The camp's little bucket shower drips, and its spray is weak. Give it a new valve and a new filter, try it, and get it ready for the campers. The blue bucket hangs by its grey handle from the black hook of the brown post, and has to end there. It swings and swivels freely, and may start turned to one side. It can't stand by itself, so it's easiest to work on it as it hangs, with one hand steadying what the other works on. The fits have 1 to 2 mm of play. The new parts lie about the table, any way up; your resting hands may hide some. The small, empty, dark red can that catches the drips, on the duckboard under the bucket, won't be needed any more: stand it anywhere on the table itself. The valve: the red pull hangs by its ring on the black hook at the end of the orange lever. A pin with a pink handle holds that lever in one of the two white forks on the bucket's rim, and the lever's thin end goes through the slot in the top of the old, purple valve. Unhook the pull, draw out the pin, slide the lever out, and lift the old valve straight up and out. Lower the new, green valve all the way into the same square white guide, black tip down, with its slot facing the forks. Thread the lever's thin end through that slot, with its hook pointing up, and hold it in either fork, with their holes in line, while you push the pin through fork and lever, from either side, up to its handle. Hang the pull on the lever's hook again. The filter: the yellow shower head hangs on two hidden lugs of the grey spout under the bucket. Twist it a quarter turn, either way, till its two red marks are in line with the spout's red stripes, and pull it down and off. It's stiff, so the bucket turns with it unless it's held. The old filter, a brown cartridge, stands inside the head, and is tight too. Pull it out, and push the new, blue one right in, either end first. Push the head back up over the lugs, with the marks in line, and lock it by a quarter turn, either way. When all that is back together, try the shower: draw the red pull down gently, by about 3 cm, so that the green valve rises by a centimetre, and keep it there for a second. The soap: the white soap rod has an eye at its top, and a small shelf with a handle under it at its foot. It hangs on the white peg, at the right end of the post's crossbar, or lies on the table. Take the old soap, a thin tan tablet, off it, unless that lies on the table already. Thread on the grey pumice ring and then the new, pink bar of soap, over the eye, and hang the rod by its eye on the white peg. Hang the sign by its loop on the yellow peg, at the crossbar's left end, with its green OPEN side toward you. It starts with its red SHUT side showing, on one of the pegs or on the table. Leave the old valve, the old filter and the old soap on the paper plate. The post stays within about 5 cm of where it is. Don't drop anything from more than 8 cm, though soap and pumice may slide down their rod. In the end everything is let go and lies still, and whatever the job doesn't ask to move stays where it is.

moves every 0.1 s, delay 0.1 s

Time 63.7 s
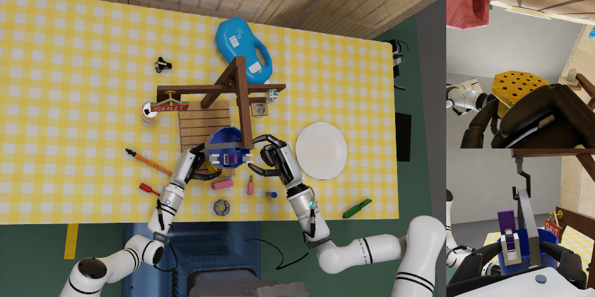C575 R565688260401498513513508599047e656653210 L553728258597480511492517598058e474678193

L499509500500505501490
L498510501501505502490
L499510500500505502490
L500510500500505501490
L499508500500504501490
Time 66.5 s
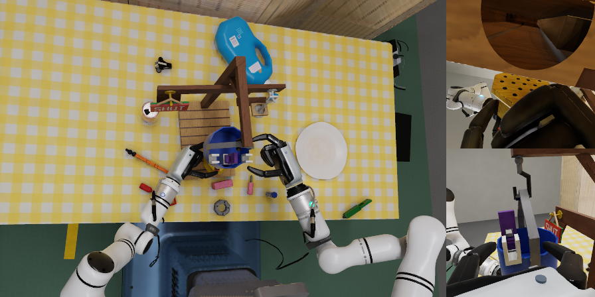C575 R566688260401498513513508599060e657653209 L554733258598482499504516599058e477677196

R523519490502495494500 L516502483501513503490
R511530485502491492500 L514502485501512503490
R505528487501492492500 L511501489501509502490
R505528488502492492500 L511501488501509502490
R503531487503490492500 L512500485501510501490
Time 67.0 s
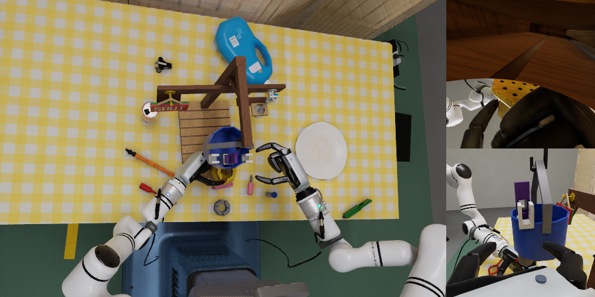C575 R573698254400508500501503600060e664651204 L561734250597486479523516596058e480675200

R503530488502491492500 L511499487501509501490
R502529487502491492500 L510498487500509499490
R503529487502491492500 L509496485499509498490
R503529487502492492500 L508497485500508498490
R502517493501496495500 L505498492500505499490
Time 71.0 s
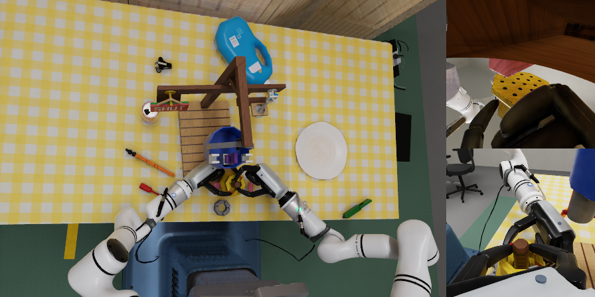C575 R567726241409533474473501596018e659659205 L567733242591484463539515591058e483674203

R500500501500500500486
R500500501500500501486
R500493500
R499487500
R499482500
R498481501
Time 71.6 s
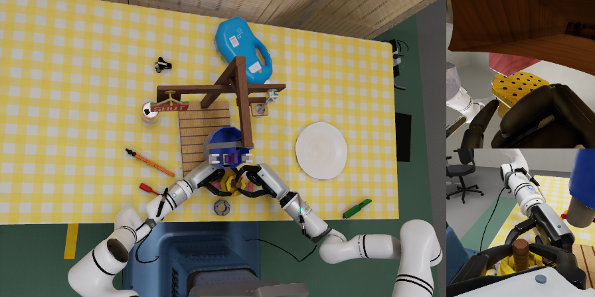C575 R567722240409533474473501596018e660655206 L567733242591484463540515591058e483674203

R503477501501501498490
R508473501502501496490
R521482503503501493490
R532496504504501489490
R534503503504501488490
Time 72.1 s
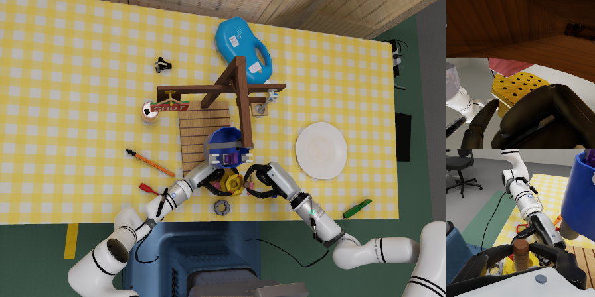C575 R572714241412541476473500596018e663645206 L567733242591484463540515591058e483674203

R534503502504501488490
R536502502505501487490
R533502502504502488490
R532503503504502488490
R535505504504501487490
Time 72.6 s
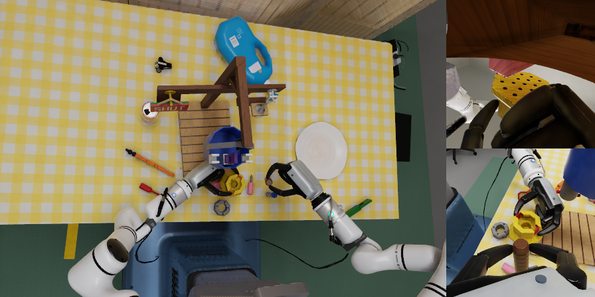C575 R590716243425564482474497597018e667634202 L567733242591484463540515591058e483674203

R532504504504501489490
R530506504504501487490
R532508506504502485490
R525506506503502489490
R524508507503501489490
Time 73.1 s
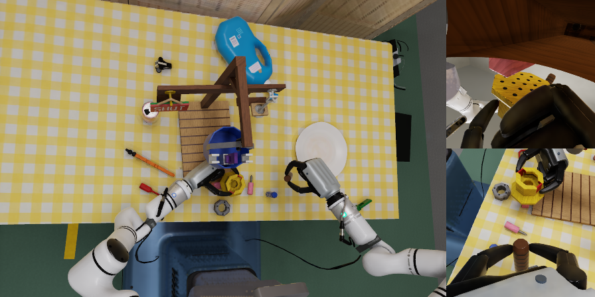C575 R605719246440579488475496597018e668628200 L567733242591484463540515591058e483674203

R528512510503501485490
R523509509503502488490
R521510510503502489490
R525515512503502485490
R519511510502502489490
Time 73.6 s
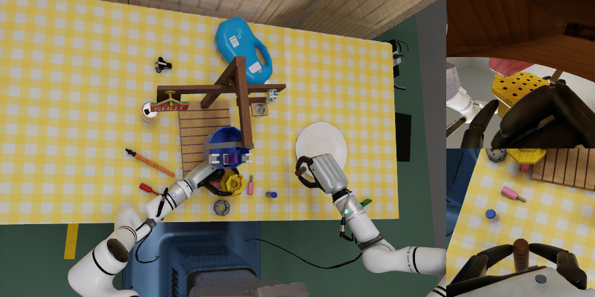C575 R617724250461592494475496597018e666627202 L567733242591484463540515591058e483674203

R516512511501501489490
R522518514502501484490
R516513511502502489490
R514514511502502490490
R519519516502502485490
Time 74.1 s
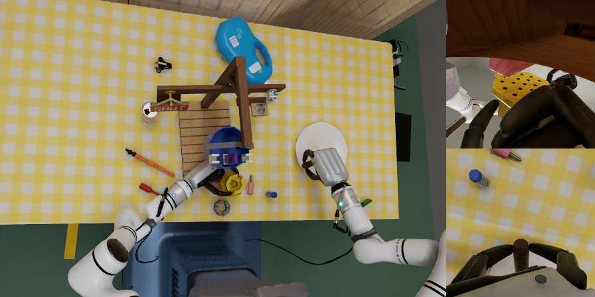C575 R626731256482598498477498597018e661631207 L567733242591484463540515591058e483674203

R515515511501502489490
R514515511502501489490
R520520516502501484490
R513515512501502489490
R512514512502502490490
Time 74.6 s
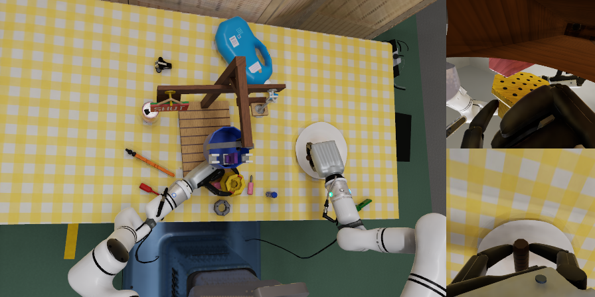C575 R634740263506600501478500598018e654639213 L567733242591484463540515591058e483674203

R517518513502501487490
R514517511501501489490
R509515507501501493490
R505515505501501496490
R505515503501501497490
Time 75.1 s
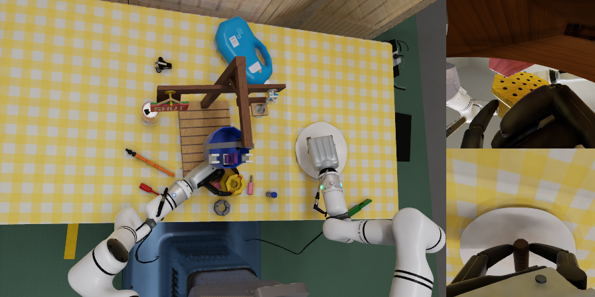C575 R640748268523597504480501598018e648647215 L567733242591484463540515591058e483674203

R505511501500501497490
R503509500
R501508500
R501509499
R501509499
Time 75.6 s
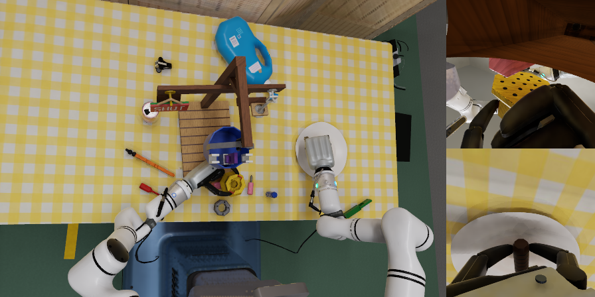C575 R641753269526596504481501598018e647653215 L567733242591484463540515591058e483674203

R501508499
R501507500
R501505499
R501502499
hold
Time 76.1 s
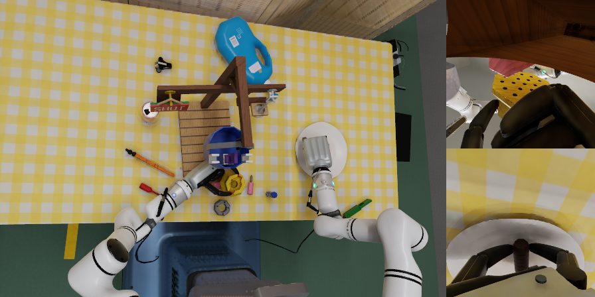C575 R641756269526596504481501598018e646656214 L567733242591484463540515591058e483674203

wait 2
R501500500501500500528
R501500500501500500528
R500501500500500500519
R500501500500500500505
hold
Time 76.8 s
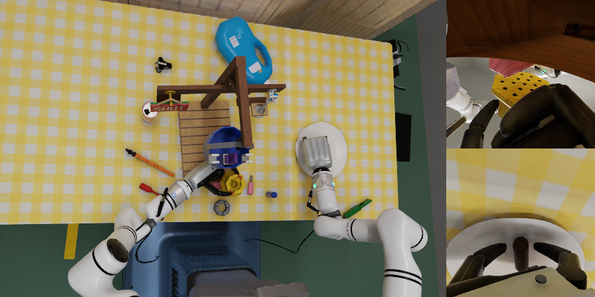C575 R641756269526596505481501598035e647654214 L567733242591484463540515591058e483674203

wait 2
R500486499
R499472498
R489470492499499507500
R480477482497499512500
R485488484497499509500
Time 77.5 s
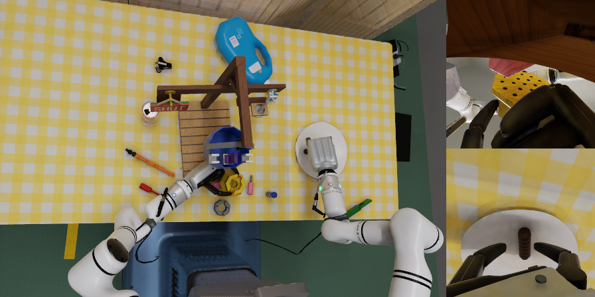C575 R638747266520598503480501598035e649648215 L567733242591484463540515591058e483674203

R484493484498499510500
R479495478497498514500
R482496481498498511500
R483496481498499510500
R478495477497499514500
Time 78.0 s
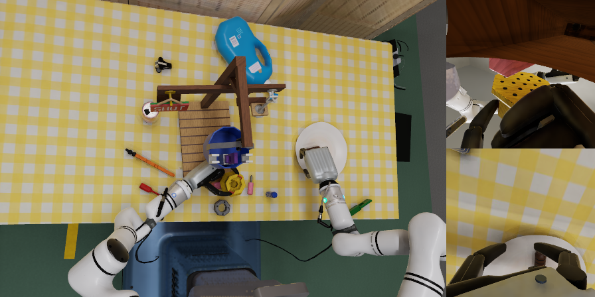C575 R630744257500600499478501597035e656643212 L567733242591484463540515591058e483674203

R482496482497498511500
R483496481497498511500
R479495477497498514500
R484497480497498510500
R484496482498499509500
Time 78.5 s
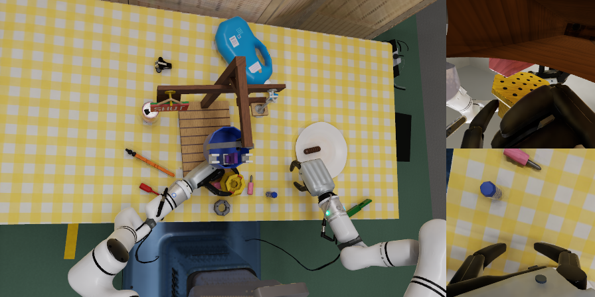C575 R619741245477597493474501597035e662643207 L567733242591484463540515591058e483674203

R482496481498499511500
R482497480497498511500
R490499488498499506500
R492498491499499505500
R491498490499499506500
